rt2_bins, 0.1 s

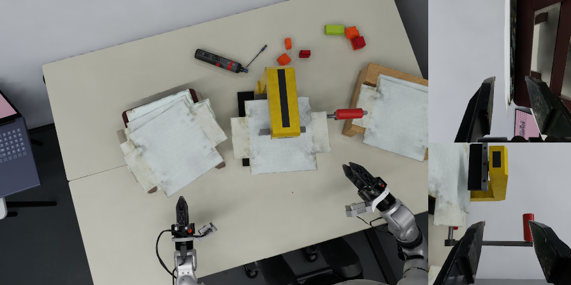R 340 -90 262, 88 48 -1, 1 0 100, 47. L 372 344 155, 98 -19 1, 0 0 -100, 34. Camera 350 260 1261, 14 -4 -99, -26 -97 0

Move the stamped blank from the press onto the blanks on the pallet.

0 122 132 121 128 127 130 124 128 128 128 128 128 128 149
